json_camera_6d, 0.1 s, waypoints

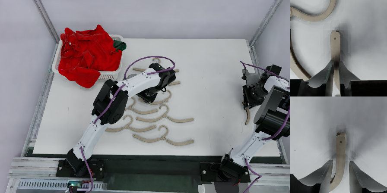R 503 47 1028, -3 26 96, 99 -14 7, 25. L 2 19 1042, -43 28 86, 39 -80 45, 11. Camera 947, -1 -48 -87
{"right": {"position": [0.503, 0.047, 1.028], "rotation": [-0.158, -0.954, 0.255, 0.987, -0.145, 0.069], "gripper": 0.025}, "left": {"position": [0.002, 0.019, 1.042], "rotation": [-0.819, -0.525, -0.233, 0.386, -0.804, 0.453], "gripper": 0.011}}

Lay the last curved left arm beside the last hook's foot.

{"right": {"position": [0.503, 0.047, 1.028], "rotation": [-0.164, -0.951, 0.263, 0.986, -0.149, 0.076], "gripper": 0.024}, "left": {"position": [0.003, 0.019, 1.045], "rotation": [-0.823, -0.519, -0.231, 0.385, -0.809, 0.444], "gripper": 0.000}}
